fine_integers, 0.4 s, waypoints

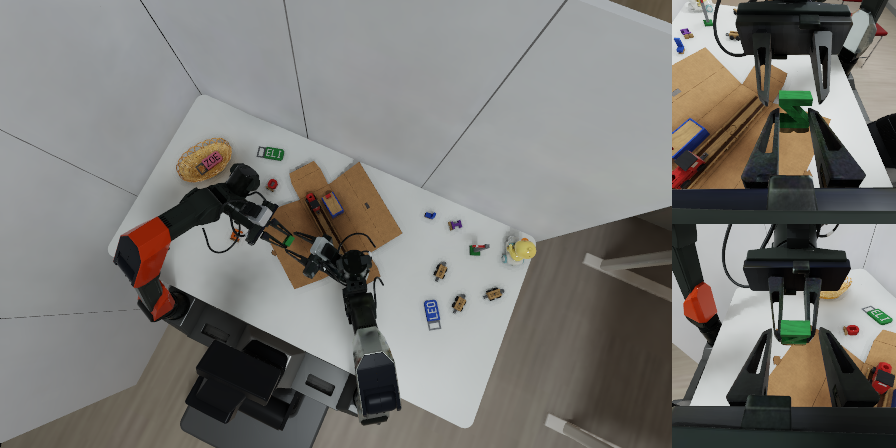R 307 24 206, 7 99 -12, 99 -8 -12, 42. L 306 47 195, -13 -92 -37, -99 9 13, 25. Camera 224 -130 1103, 19 8 -98, 41 -91 0
30651,2401,20601,-14076,-11607,-11095,4232,30598,4665,19465,14508,-14479,8322,2507

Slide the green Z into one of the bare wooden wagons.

30533,2453,20885,-14109,-11573,-11193,1368,30615,4667,19462,14507,-14474,8307,1364
